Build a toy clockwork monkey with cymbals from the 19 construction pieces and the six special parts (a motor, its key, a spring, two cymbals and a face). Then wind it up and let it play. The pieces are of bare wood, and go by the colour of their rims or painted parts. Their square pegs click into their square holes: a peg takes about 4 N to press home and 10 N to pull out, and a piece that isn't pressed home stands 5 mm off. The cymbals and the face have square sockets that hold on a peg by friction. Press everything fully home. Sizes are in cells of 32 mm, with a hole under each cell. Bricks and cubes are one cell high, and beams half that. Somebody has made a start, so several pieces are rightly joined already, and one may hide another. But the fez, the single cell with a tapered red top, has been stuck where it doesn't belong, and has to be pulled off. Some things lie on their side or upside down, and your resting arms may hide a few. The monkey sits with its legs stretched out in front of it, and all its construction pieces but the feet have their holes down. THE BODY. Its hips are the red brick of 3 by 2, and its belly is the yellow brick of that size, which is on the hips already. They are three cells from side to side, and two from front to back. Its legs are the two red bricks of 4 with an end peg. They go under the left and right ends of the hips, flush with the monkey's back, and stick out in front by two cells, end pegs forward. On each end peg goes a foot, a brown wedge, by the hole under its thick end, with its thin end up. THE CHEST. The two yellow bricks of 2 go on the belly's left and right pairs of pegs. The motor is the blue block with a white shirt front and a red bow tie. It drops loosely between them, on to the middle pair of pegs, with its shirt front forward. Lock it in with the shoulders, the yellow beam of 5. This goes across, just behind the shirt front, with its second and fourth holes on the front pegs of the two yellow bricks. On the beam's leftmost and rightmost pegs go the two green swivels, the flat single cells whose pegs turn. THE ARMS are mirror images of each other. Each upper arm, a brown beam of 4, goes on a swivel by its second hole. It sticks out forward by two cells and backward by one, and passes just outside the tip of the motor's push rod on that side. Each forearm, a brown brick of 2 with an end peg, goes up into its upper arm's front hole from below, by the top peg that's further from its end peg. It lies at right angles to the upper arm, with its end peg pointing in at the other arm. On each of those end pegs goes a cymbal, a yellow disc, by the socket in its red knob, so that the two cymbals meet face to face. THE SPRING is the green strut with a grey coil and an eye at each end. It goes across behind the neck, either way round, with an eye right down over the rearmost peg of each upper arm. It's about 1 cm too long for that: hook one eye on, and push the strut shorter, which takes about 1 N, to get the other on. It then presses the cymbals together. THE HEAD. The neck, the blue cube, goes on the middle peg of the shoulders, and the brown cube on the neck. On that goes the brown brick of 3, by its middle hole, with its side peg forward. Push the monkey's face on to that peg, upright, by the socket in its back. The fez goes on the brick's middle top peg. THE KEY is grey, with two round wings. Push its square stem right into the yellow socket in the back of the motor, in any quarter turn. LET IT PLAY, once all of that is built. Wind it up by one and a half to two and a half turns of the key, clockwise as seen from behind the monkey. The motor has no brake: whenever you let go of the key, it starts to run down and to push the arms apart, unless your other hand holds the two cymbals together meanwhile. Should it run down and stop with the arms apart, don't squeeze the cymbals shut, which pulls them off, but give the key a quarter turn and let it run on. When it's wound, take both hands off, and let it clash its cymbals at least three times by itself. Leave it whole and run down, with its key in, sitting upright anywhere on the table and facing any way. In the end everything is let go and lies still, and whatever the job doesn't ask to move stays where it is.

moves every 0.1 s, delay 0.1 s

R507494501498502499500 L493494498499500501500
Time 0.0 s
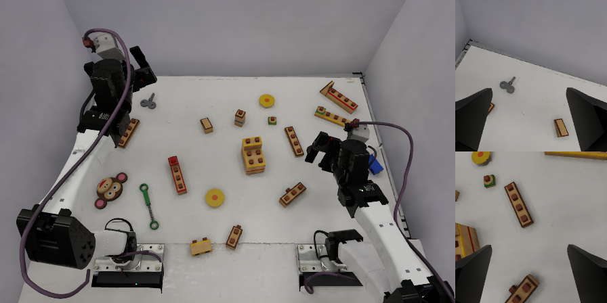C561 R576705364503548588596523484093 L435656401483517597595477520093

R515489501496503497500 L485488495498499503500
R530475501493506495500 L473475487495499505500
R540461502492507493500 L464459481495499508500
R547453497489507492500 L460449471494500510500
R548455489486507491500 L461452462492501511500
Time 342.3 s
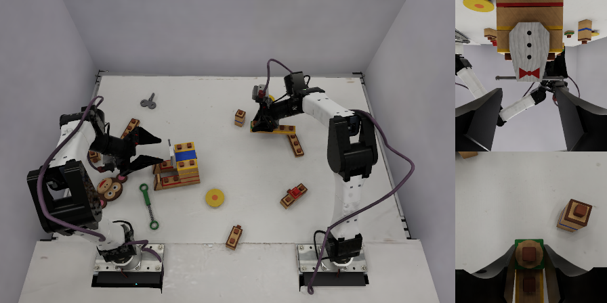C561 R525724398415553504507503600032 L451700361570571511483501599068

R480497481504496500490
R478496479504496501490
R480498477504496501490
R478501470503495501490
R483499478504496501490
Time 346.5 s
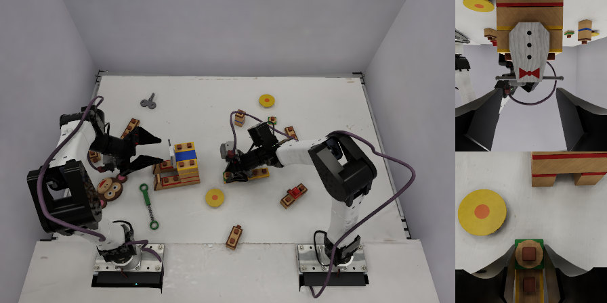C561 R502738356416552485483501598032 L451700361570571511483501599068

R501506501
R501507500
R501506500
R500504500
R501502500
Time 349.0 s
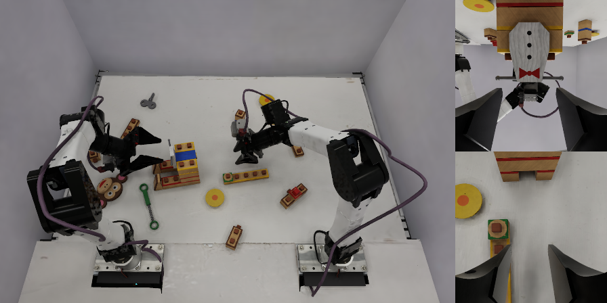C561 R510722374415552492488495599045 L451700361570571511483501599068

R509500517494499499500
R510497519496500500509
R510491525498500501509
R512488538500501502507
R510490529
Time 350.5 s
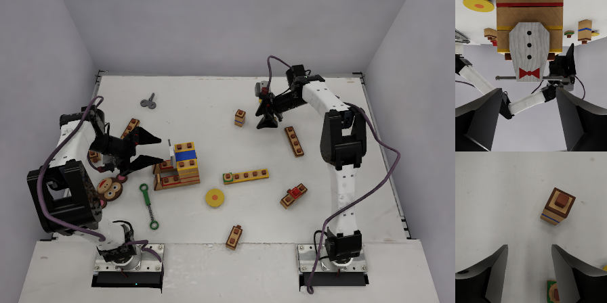C561 R532728408417555498497500600053 L451700361570571511483501599068

R525497521499501504500
R521496517499501504500
R522498510498501504500
R517496504497501504500
R513495505499500504500
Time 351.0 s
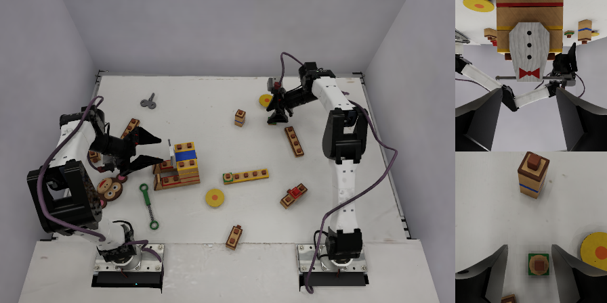C561 R542730416416555501500499600053 L451700361570571511483501599068

R513495505499501504500
R511495504499501504500
R509494503499501504500
R504492502499500504500
R501493501499500504500
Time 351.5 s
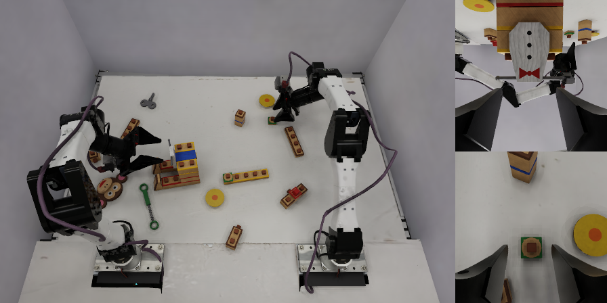C561 R548732419416554502502499600053 L451700361570571511483501599068

R500495501499500504500
R501497501499500504500
R502499502499500504500
R502497502500501504500
R500495501500501504500
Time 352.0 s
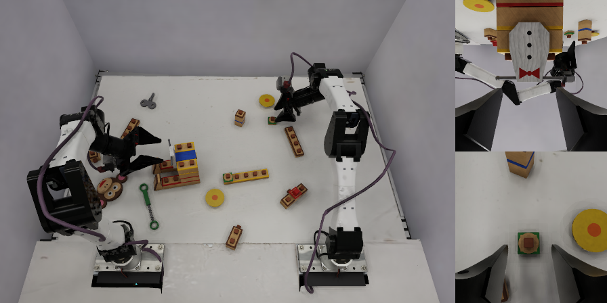C561 R549734420416554502502499600053 L451700361570571511483501599068

R498492500500500504500
R497491499500500504500
R496491499500500504500
R496491500500500504500
R497492500500500503500
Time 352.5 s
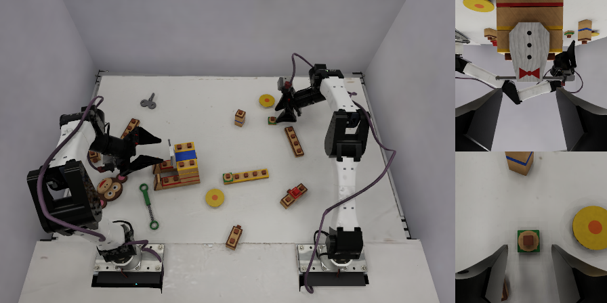C561 R549734420415553502502500600053 L451700361570571511483501599068

R498493500
R499494500
R500495500
R501496501
R501496501
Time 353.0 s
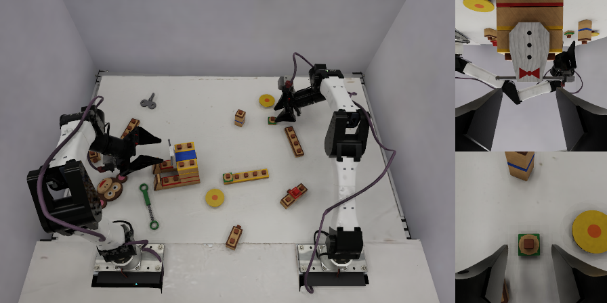C561 R549733420414551502502500600053 L451700361570571511483501599068

R501496501
hold
hold
hold
hold
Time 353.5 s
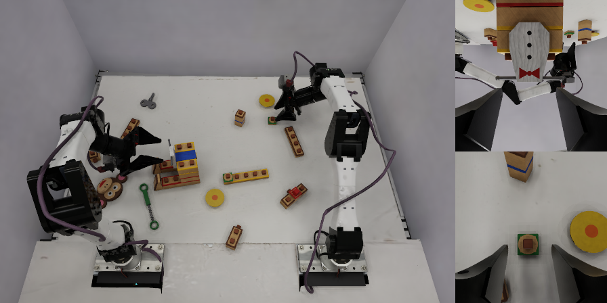C561 R549732420414551502502500600053 L451700361570571511483501599068

R496507503502500500500
R491513507504500500500
R487520505
R484522502502500500500
R485517501501500500500
R484510501501499500500
R484506500
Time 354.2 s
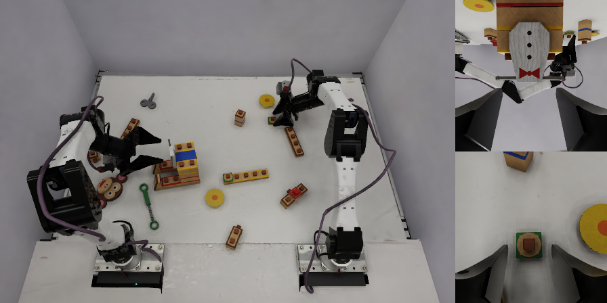C561 R547740420414551503503500600053 L451700361570571511483501599068

R486507497499499500500
R489507496498499500488
R491503497499500499488
R492502498499500499491
R492502498
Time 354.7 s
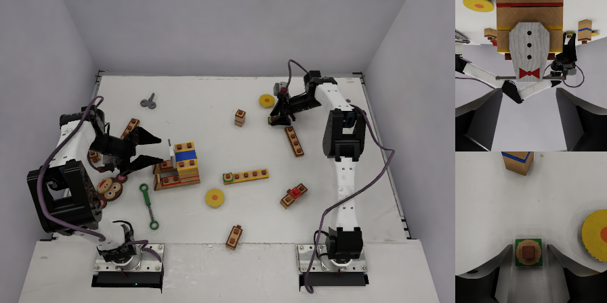C561 R546742420414551503503500600042 L451700361570571511483501599068

R492501498
R492501498
R493501498
R496500499
R500498500501500499460
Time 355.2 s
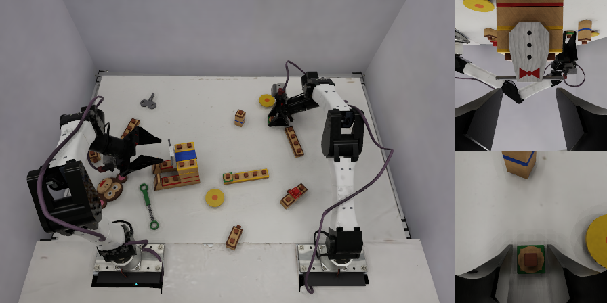C561 R543742419414550502503501600042 L451700361570571511483501599068

R502498500501500499460
R502498500500500499470
R502498500500500499470
R502498500500500499470
R502490501
R502482501
R502470501
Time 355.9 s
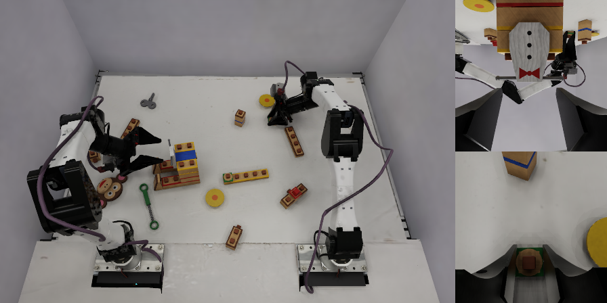C561 R543742419414551502503501600031 L451700361570571511483501599068

R501459503
R501462504503500500490
R500471503503500501490
R500483500
R500492500
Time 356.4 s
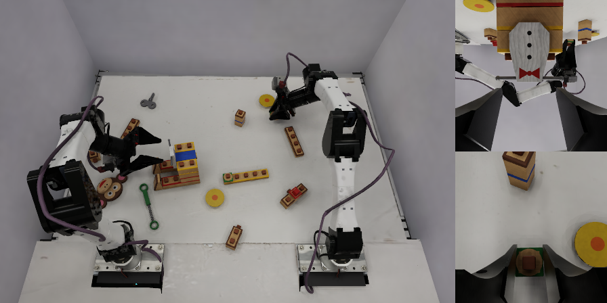C561 R544733419414551502503500600031 L451700361570571511483501599068

R500496500
R500496501
R500496501
R500496502
R500496502
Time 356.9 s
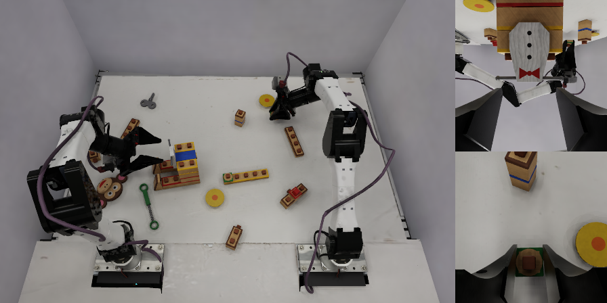C561 R544733419414552502503501600031 L451700361570571511483501599068

R500496503
R499496502
R499497501
hold
hold
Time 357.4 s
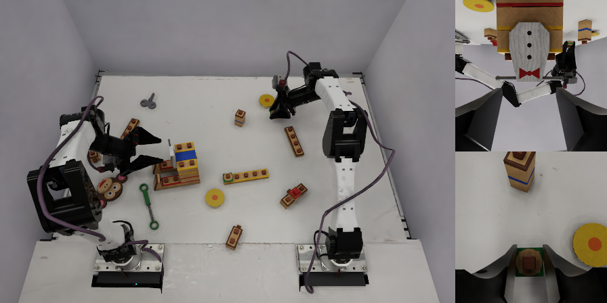C561 R544732419414551502503500600031 L451700361570571511483501599068

hold
R495496492500498501490
R490493484
R485490471500496500490
R480487463501494501490
R478488468503494501490
R479492467504494501490
R482498464503494501490
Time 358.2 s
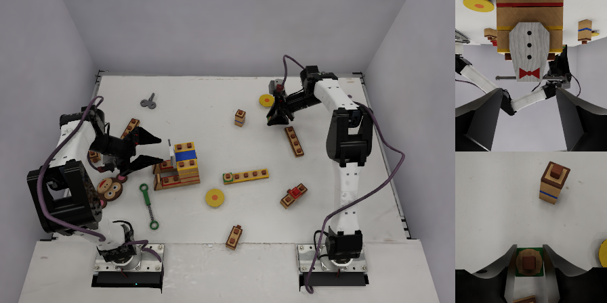C561 R539726407414552497498502600031 L451700361570571511483501599068

R485501463502495501490
R486501462503495501490
R487501461503495501490
R488503461503495501490
R490504461503495501490
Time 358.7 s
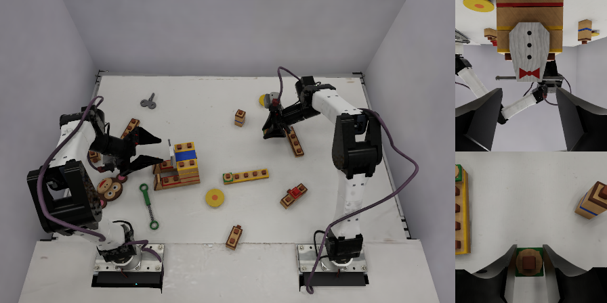C561 R534724389415552492492502600031 L451700361570571511483501599068

R491507459502495501490
R492509460502495501490
R493510459502495501490
R494511460502495501490
R495511462502496501490
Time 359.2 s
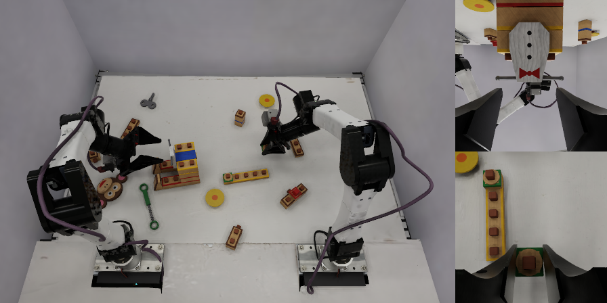C561 R533724373415552489487501599031 L451700361570571511483501599068

R496510475502497501490
R496513481501497501490
R497516485
R497519482
R497517482
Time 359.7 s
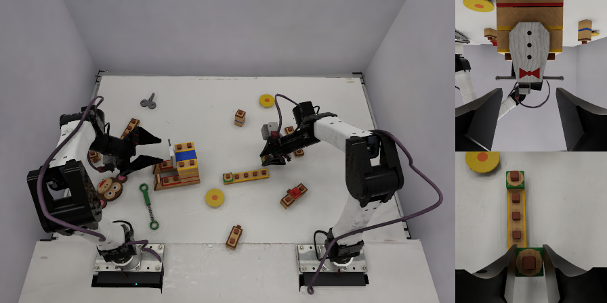C561 R532727364416552488485499599031 L451700361570571511483501599068

R497515490
R497515495
R498517497
R498519495
R499521494497499500490
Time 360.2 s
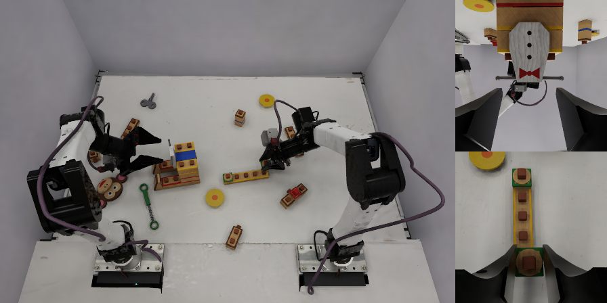C561 R532728363415552489484496599031 L451700361570571511483501599068

R499523494496499500490
R499521493496499500490
R499521492495499500490
R499521491495499500490
R499520492495499500490
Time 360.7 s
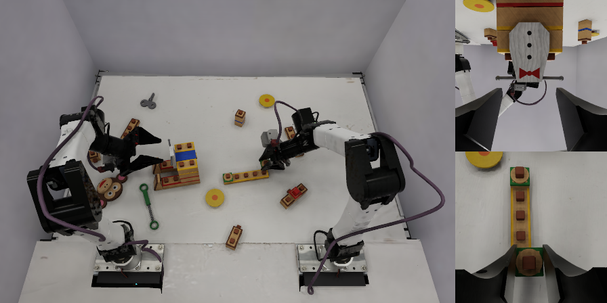C561 R532729364415552490484494599031 L451700361570571511483501599068

R499520492494499499490
R499519491494499499490
R500517492495499499490
R500510494497499500490
R499503499
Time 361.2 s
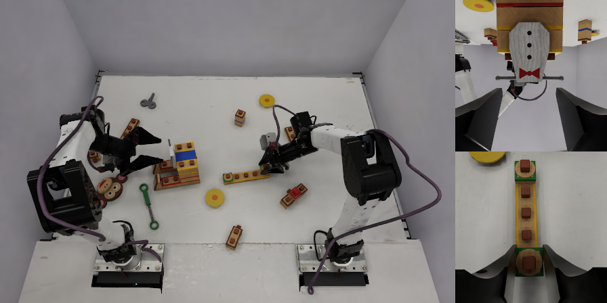C561 R532734361416552486484500599031 L451700361570571511483501599068

hold
hold
hold
hold
hold
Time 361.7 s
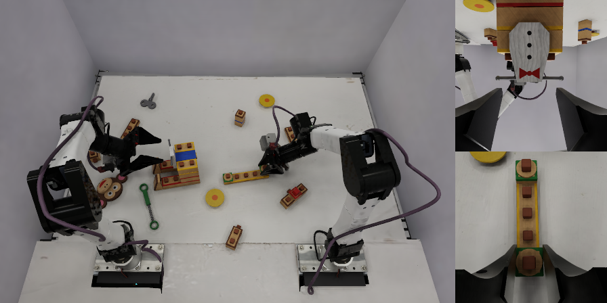C561 R531734362415551486483499599031 L451700361570571511483501599068

hold
R500501500
R500502500
R499502500499499500490
R499502500
hold
R500498502
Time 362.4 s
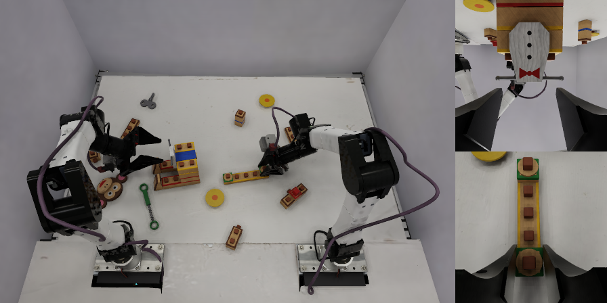C561 R531735361415551485482500598031 L451700361570571511483501599068

R500496502
R500496503
R499497503
R500497503
R500498501
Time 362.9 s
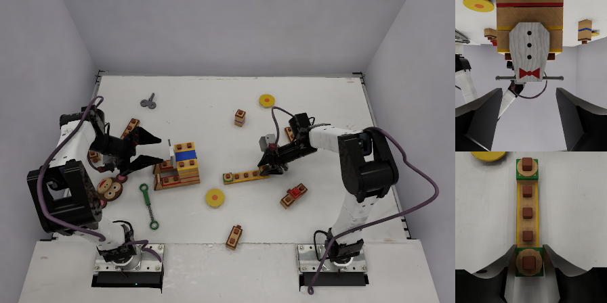C561 R531735362415551485482499598031 L451700361570571511483501599068

hold
hold
hold
hold
R501500500
R501500499
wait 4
R501502499
R501503498499501500490
R501504498
R501505496498500499490
R501507495497500499490
R501509495496500499490
R502510495496501499490
R502512495495501499490
R502510495496501499490
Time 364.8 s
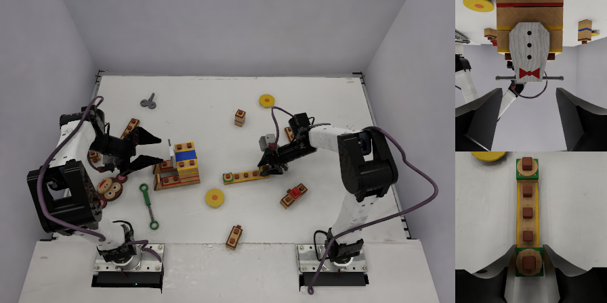C561 R531735362415551485482500598031 L451700361570571511483501599068

R501509495496500499490
R501508495497500499490
R501507496497500499490
R502507496
R502506497
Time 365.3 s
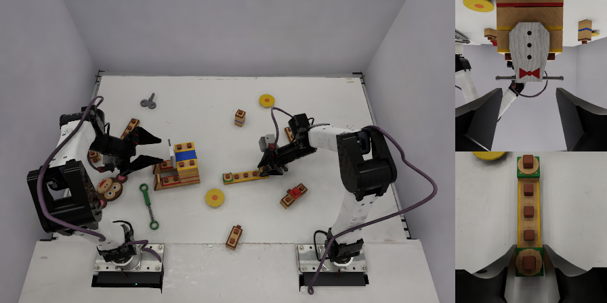C561 R531736361415551484482501598031 L451700361570571511483501599068

R501506497
R501504497
R501502498
R501502498
R501502498
R501502498
R501502498
R501502498
R500502498
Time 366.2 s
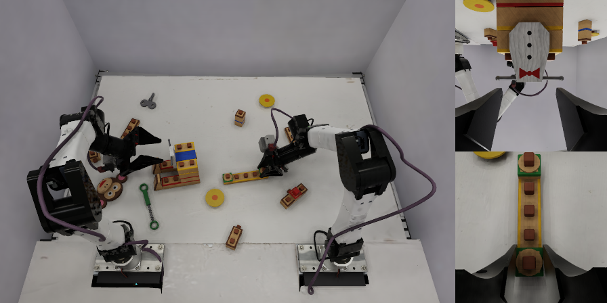C561 R531737361415551483482502598031 L451700361570571511483501599068

R501502499
R501502499
R501501499
R503508498500501498490
R505514497501502497490
R508518496500502495490
R510519495498502492490
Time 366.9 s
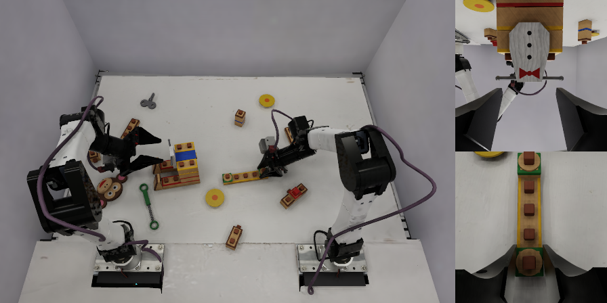C561 R531738361415550484482500598031 L451700361570571511483501599068

R510517496497502491490
R510517496497502491490
R510517496497502491490
R510517496497502491490
R507512498498501493490
R504506500499501495490
R503503501500501497490
R501500503500501498490
R501500502
R501500502
R501500502
R501500502
R501500502
R501500502
R501500502
R501500502
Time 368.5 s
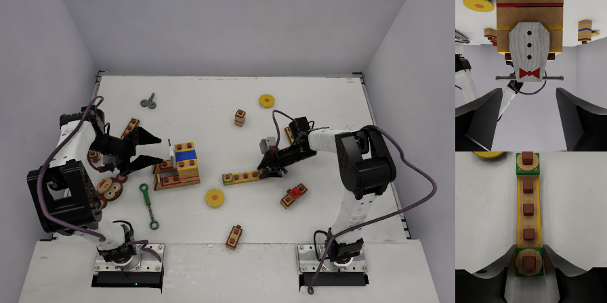C561 R531738361414549485483501599031 L451700361570571511483501599068

R501500502
R501500502
R501500502
R501500502
R501500502
R501500502501500499514 L501490500500501501462
R501499501501500500514 L503481501500502501462
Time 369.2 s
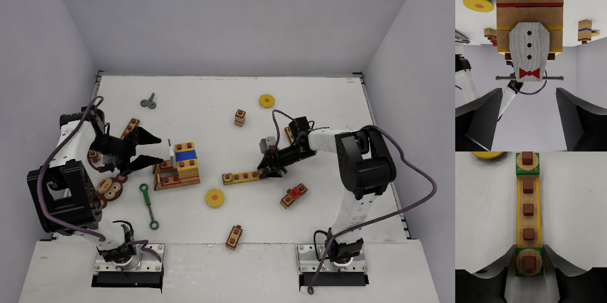C561 R531738361414549485484501599031 L451700361570571511483501599063

R505492502501500500514 L506466503501505503473
R506482503501500503500 L508456505502508505500
R506476504502499505500 L510458503501509506500
R510463509504499505500 L513470502499512507500
R516452511505500506500 L516483502498515509500
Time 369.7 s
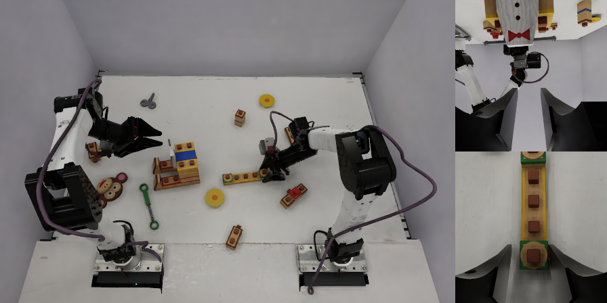C561 R534738359418555483484506598044 L454685364567573511490495599031

R514455510505500506500 L514492501497514508500
R513460513500503501500 L517497503500517510500
R511469515495506495500 L518500504501518511500
R511478521491510490500 L523503507503522513500
R513485524489513488500 L525507508505523514500
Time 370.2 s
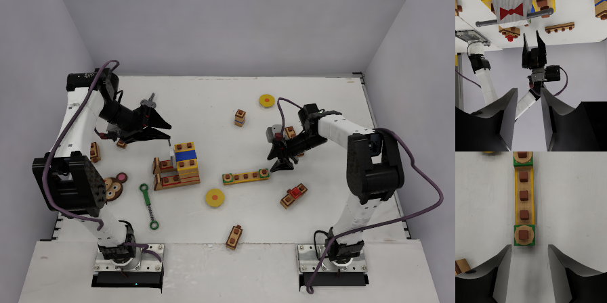C561 R540726366421560487488506599044 L462682367560580497511495599031

R514494522487516487509 L525512506505523514500
R514501521485518486509 L524514505506523514500
R514504521485520486507 L525516505506523514500
R514503524487520486500 L525518506507524514500
R513503525489521487500 L527520505508524513500
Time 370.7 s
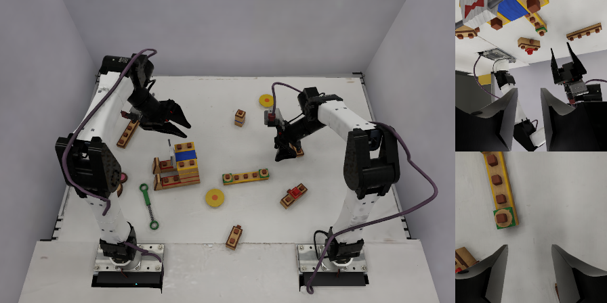C561 R545724374434575492511519597053 L475686369546588487540492592031

R513502526490522487500 L527522504508524513500
R513503525491523488500 L528523503508524513500
R513502526492523488500 L529524503509524513500
R512502527493524489500 L529525502510524512500
R512502527494524489500 L529527500510524512500
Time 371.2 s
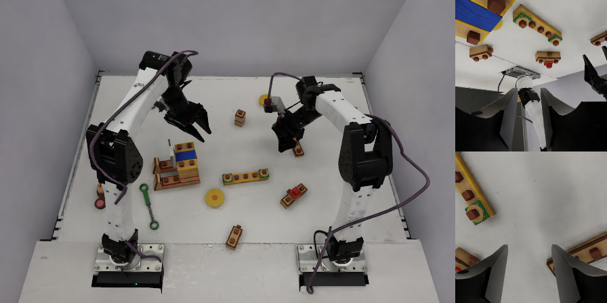C561 R551725383450586500540524588054 L488694369530594483565492575031

R511502527495525490500 L530527499511524512500
R511502527496525490500 L532528501512524511500
R510501527497525491500 L533529500512524511500
R510501528498525491500 L533530500513524510500
R506501521499519495500 L522522504511518507500
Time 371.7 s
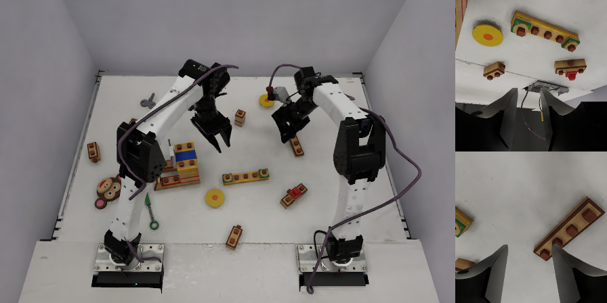C561 R556725392466594508568518571054 L502704365515598484585496553031

R505501520500519495500 L522522502511517507500
R505501520501519495500 L524522503512518506500
R503500520502516497500 L521519504511515505500
R503500522503517497500 L527525500511517506500
R504500523503518497500 L529527497512518506500
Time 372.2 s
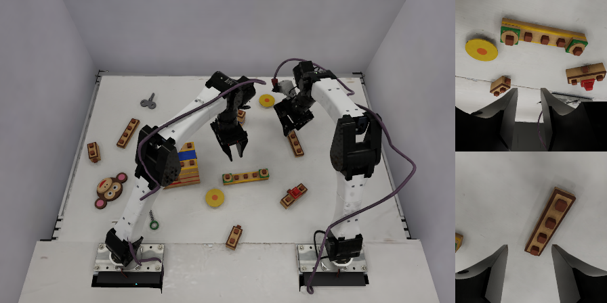C561 R559725397478597513582511556054 L510711362506599489593498537031

R502500522503516498500 L524523501511516505500
R503500525504518497500 L522527501511515504500
R504500523504518497500 L518527504510512503500
R503500521504515498500 L513524507509509502500
R502503520504514498500 L507527507507507502500
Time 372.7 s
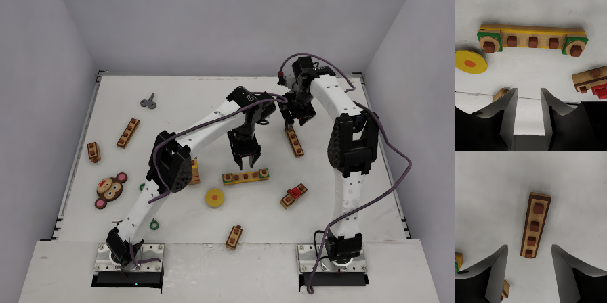C561 R562725403490597520593502536054 L518719358501600496598500520031

R501505517504512499500 L504529508505505502500
R500506517504511499500 L502529508505503502500
R498509516504507501500 L503519509505503501500
R496510516504504502500 L503513509505503501500
R494511516504501503500 L503507508505503501500
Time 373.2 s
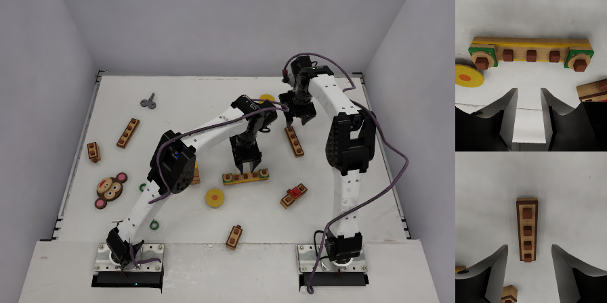C561 R563727405497598521597498524054 L519726358500600497598501518031

R494512516505500503500 L502507507505503501500
R494512515505499504500 L502506507504503501500
R494513514505499504500 L502506506504503501500
R494514511503499503500 L501506505503502502500
R495512509502499503500 L501505503502501501500
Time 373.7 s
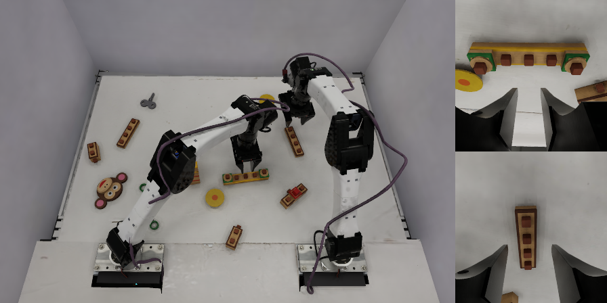C561 R563729406497597523597498523054 L519727359500600500599500517031

R495510509502499503500 L501503501
R495509509502499503500
R495508509503499503500
R495508509503499504500
R495507508502499503500
